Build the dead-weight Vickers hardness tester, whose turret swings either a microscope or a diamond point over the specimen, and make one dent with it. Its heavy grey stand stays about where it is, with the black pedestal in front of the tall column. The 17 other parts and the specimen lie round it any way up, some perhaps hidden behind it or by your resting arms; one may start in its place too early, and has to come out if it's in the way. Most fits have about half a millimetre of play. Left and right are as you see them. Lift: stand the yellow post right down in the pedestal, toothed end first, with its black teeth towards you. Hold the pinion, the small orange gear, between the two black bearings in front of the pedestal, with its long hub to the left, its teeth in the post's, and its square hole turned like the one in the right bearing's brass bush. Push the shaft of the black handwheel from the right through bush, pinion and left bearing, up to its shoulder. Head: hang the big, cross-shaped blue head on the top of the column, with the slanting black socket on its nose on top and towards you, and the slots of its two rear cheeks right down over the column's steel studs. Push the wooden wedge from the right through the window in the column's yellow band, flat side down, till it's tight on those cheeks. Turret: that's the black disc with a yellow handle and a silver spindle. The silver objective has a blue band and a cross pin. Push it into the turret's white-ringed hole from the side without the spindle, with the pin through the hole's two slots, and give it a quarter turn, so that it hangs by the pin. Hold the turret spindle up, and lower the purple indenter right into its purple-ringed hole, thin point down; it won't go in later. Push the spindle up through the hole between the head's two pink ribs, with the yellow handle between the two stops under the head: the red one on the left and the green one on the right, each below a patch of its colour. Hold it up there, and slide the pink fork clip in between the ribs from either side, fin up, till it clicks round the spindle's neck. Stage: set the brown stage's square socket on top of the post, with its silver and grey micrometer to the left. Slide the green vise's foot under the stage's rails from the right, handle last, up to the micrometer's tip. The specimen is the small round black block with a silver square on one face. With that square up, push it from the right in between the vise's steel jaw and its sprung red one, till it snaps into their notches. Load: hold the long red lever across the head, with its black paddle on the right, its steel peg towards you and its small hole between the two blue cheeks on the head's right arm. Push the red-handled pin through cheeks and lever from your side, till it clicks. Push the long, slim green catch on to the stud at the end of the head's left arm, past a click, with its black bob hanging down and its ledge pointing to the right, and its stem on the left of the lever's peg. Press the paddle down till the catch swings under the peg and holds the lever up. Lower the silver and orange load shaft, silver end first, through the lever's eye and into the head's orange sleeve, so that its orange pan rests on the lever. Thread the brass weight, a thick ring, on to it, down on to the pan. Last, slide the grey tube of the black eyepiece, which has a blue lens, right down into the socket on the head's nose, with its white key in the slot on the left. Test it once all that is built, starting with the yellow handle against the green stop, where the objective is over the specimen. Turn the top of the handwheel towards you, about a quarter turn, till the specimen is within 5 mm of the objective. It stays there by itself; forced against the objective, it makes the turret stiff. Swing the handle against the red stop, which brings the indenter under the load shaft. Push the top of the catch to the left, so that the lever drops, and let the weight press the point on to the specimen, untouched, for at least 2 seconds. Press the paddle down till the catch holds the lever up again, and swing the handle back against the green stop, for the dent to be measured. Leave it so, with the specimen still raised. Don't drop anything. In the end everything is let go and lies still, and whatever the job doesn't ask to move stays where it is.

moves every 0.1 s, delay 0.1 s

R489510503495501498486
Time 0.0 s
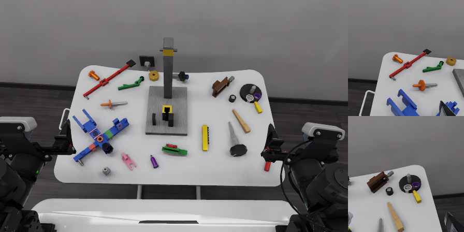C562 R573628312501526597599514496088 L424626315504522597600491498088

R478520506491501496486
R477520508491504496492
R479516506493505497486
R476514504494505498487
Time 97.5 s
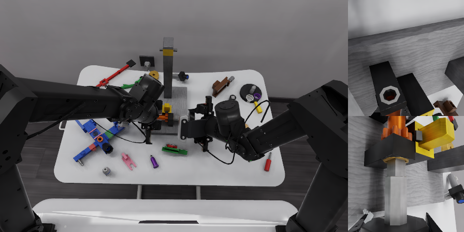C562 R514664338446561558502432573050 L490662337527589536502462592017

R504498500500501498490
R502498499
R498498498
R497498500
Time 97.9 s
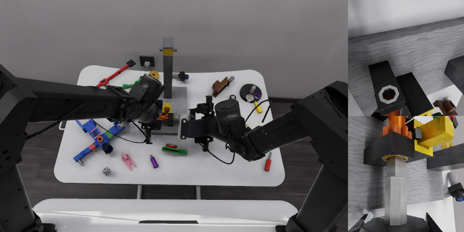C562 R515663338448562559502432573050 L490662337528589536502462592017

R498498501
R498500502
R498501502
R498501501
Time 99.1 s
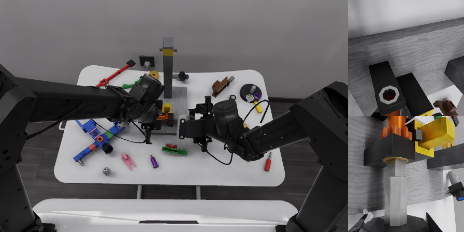C562 R514664338449562560502432573050 L490662337527589536502462592017

R491498500501497501490
R491497500501497501490
R491497500501497502490
R491497499501497502490
R491496499501497502490
R491496499501497502490
R491496499501497502490
R491496499501497502490
R491496500501497502490
R491496499501497502490
R491496499501497502490
R491496499501496502490
R491496499501497502490
R494498500501498501490
R497499500
R499499500500500500490
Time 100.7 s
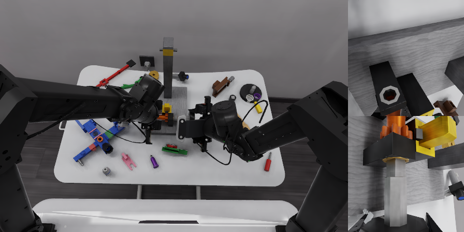C562 R514664338450562560503432573050 L490662337527589536502462592017

R500499500
hold
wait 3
R500499500
R501498500500500498490
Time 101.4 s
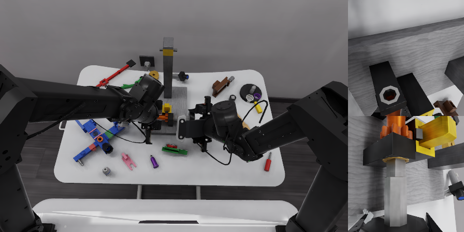C562 R514664338450562560503432573050 L490662337527589536502462592017

R502497499
R503497499501500497490
R501498499
hold
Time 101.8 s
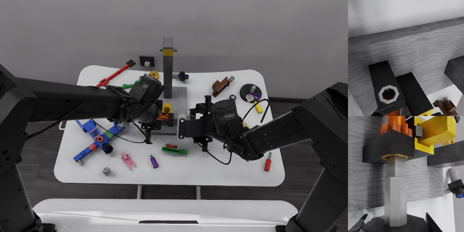C562 R515663338452564560501432573050 L490662337528589536502461592017

hold
hold
R498499499
R497499499
R496499498
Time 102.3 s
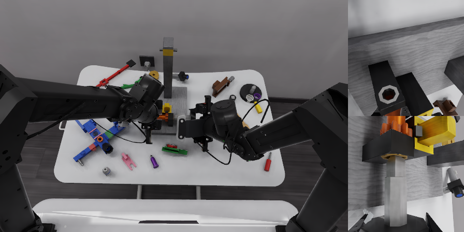C562 R515663338453564561501431573050 L490662337528589537502461592017

R495499498
R492499498500499502490
R490499498
R488498499500498503490
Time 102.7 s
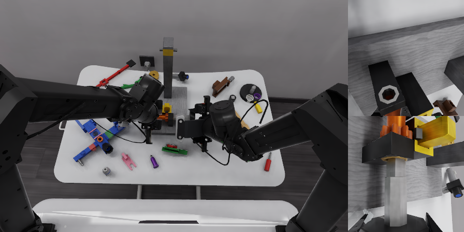C562 R514663338454564562501431572050 L490662337528589537502461592017

R487498499500497503490
R485497499500497503490
R483497499500497503490
R484497499500496503490
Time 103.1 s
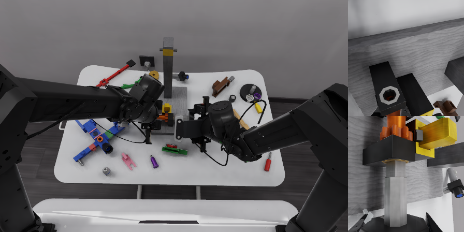C562 R514664338455564562502431573050 L490662337527589536502462592017

R484496499500496504490
R484495499500495504490
R484495499500495504490
R484495498500495505490
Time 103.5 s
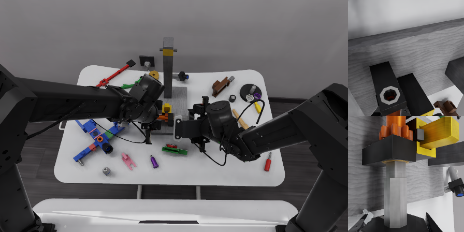C562 R514664338456565562501432573050 L490662337527589536502462592017

R484495498501495505490
R484495498501495505490
R484495498501495505490
R484494499501495505490
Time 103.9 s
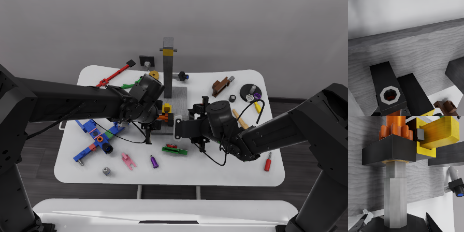C562 R514664338456565562502431573050 L490662337527589536502462592017

R484495499501495505490
R484495498501495505490
R484494498501495505490
R484494499500495505490
R486494498501495504506
R487493498501496503500
R488492498501496503500
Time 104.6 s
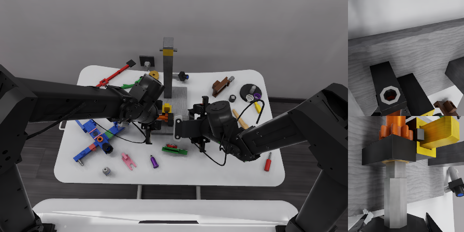C562 R514664338456565562502431573050 L490662337527589536502462592017

R489492498501496503500
R487492498501496503500
R485493499501496503500
R483493499501496504500
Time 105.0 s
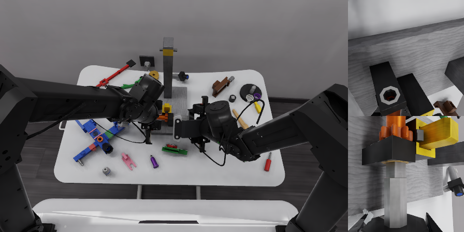C562 R514663338457565563501431573050 L490662337527589536502462592017

R481493499501496504500
R479493499500495505500
R477493499500495506500
R477492499501494506500
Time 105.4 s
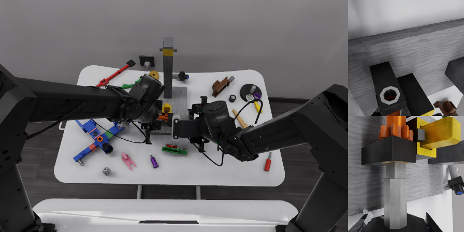C562 R514664338460566563501431573050 L490662337527589536502462592017

R478491498501494506500
R478491498501493507500
R478491498501493507500
R477491498501493507500
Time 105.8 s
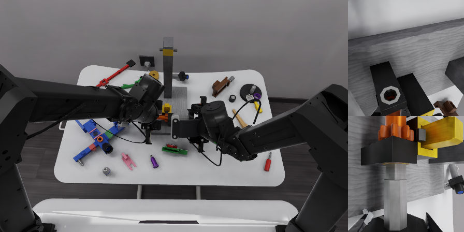C562 R514664338461567564501431573050 L490662337527589536502462592017

R478491498501493507500
R478491498501493507500
R478491498501493507500
R478491498501493508500
R478491498501493508500
R478491498501493507500
R477491498501492507500
R478491498501493507500
R500500500500500500500
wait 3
R498499500500500500522
R498499500500500500522
R501500501500501500514
R504502501
